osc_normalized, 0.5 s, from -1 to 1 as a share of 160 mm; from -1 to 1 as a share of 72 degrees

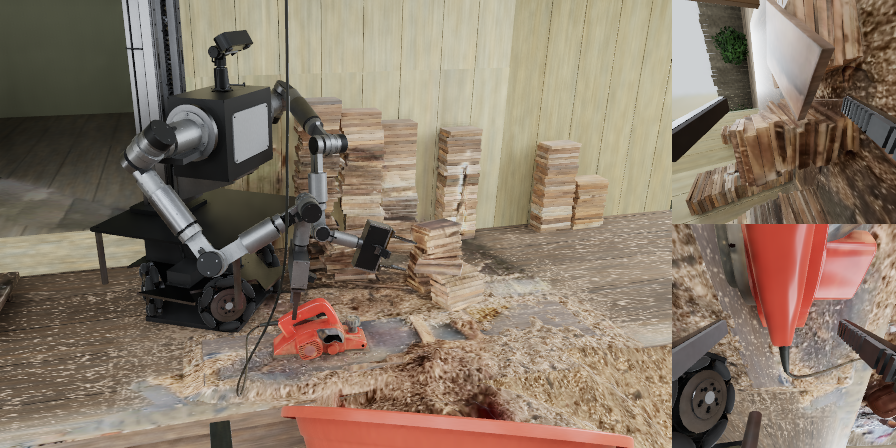R 300 -200 140, -11 -6 -99, 45 -89 0, 92. L 515 254 144, 79 51 -34, -29 -18 -94, 92. Camera 942 -1615 951, -32 88 -34, 94 34 0

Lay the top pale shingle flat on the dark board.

[0.000, 0.000, 0.000, 0.000, 0.000, 0.000, -1.00, 0.133, 0.108, -0.078, 0.000, 0.000, 0.000, -1.00]
